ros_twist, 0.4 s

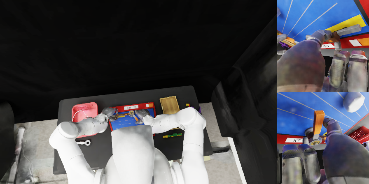R 420 -20 55, 5 25 -97, -99 13 -1, 57, tips -56 -61 199, -53 -130 199, -26 -77 96, -8 -80 90, 10 -87 79. L 461 142 38, 1 -34 -94, 100 5 -1, 15, tips -44 83 191, -43 106 191, -25 79 99, -6 81 93, 14 87 83. Camera 62 -8 1295, 43 -3 -90, -9 -100 -1

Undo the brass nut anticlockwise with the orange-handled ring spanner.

right_twist: {linear: {x: 0.011, y: -0.019, z: 0.001}, angular: {x: 0.00, y: 0.00, z: 0.00}}
right_gripper: {position: 0.060}
right_thumb: {thumb_x: 0.000, thumb_y: 0.000, thumb_z: 0.000}
right_index: {index_x: 0.000, index_y: 0.000, index_z: 0.000}
right_middle: {middle_x: 0.000, middle_y: 0.000, middle_z: 0.000}
right_ring: {ring_x: 0.000, ring_y: 0.000, ring_z: 0.000}
right_little: {little_x: 0.000, little_y: 0.000, little_z: 0.000}
left_twist: {linear: {x: 0.000, y: 0.000, z: 0.000}, angular: {x: 0.00, y: 0.00, z: 0.00}}
left_gripper: {position: 0.016}
left_thumb: {thumb_x: 0.000, thumb_y: 0.000, thumb_z: 0.000}
left_index: {index_x: 0.000, index_y: 0.000, index_z: 0.000}
left_middle: {middle_x: 0.000, middle_y: 0.000, middle_z: 0.000}
left_ring: {ring_x: 0.000, ring_y: 0.000, ring_z: 0.000}
left_little: {little_x: 0.000, little_y: 0.000, little_z: 0.000}
